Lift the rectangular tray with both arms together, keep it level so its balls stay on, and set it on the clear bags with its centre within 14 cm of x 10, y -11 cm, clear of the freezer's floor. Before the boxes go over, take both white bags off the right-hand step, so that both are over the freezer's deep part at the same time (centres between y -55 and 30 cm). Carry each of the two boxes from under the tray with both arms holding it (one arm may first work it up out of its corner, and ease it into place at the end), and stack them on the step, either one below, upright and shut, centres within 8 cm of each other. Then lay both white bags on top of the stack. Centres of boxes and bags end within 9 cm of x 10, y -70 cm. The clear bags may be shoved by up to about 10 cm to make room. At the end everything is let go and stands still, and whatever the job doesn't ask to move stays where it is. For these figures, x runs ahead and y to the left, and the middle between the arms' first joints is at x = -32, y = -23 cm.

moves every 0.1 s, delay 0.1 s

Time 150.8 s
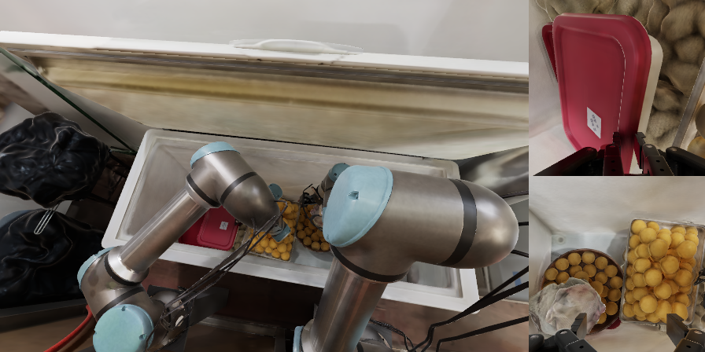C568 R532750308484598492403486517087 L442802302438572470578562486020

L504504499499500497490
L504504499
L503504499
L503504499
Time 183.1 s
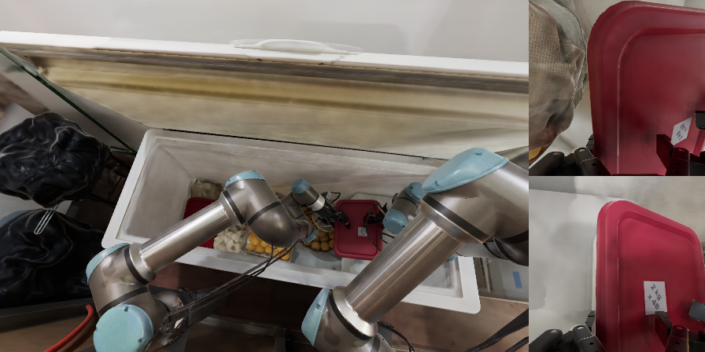C568 R599778292481596479403485517066 L571790293567555451560420492068

R496501498 L505495499
R496501498 L505495499
R496501497 L505495499
R496501497 L505495499
R496501497 L505495500
R496501498 L505495500
R496501498 L505495500
R496501498 L505495500
R496501498 L505495500
R496501497 L505495500
R496501497 L505495499
R496501497 L505495499
R496500497499500501522 L505495499501501499514
R496501497499500501522 L505495500
R496501497499500501522 L505495500
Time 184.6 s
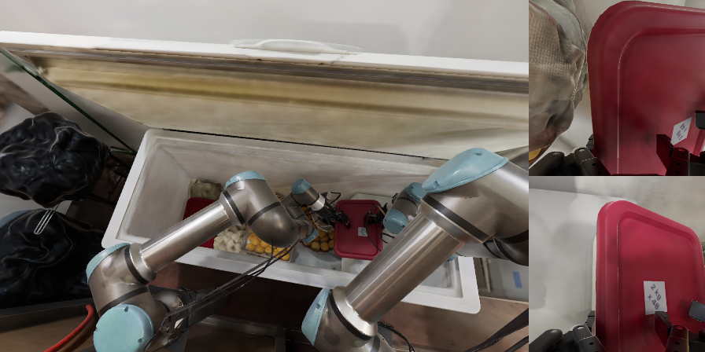C568 R599778292481596479403485517066 L571790293567555451560420492068

R495501497499500501522 L505495500
R497500498499499500517 L504495500
L502497501500500499489
L502497501500500499489
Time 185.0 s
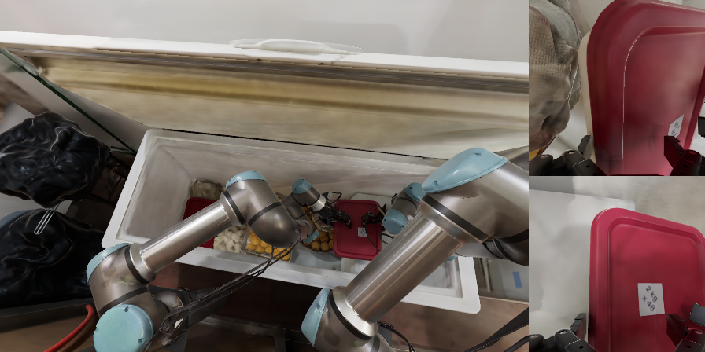C568 R598779291480596478403484517088 L572789293567555450559420491082

L501497500500500499489
L501498500
L501498500
R498500500 L499499500
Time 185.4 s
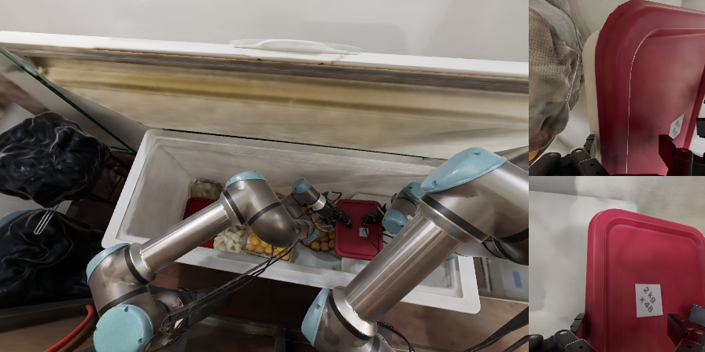C568 R599778291481596477403485516088 L572789293567555450559420491072

R498500501
R498500501
R498500500
R498500500
R498500500
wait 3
R499495501
R501490502
R499485503500501499500
R498481503500501497500
R497478504500501495500
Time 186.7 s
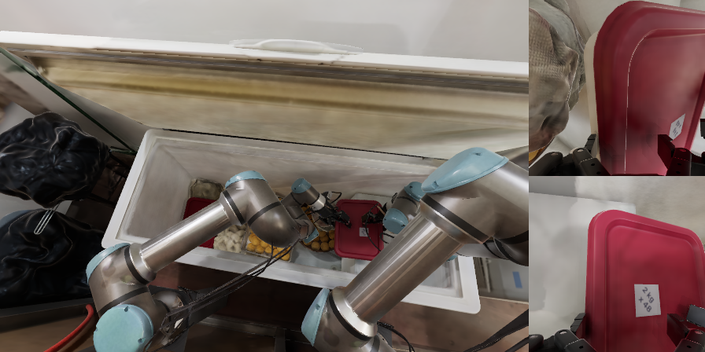C568 R598777291481596477403485516088 L572789293568555450558419491071

R497477504500500493500
R497476504499500493500
R499476503500500493500
R502476502500500495500
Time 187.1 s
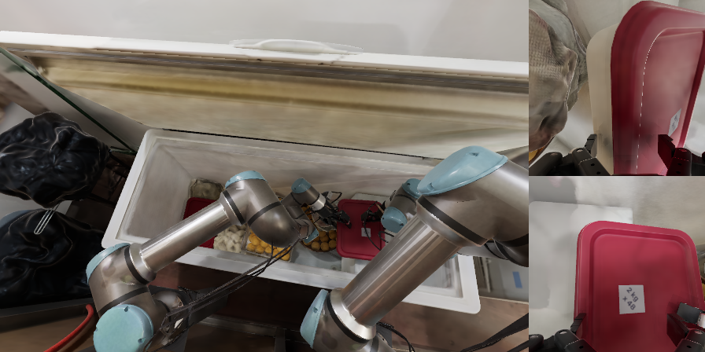C568 R597771292486596477402489517088 L572788293568554450558419491071

R504476501501500496500
R506476501501500496500
R506475501501500497500
R507475501501501497500
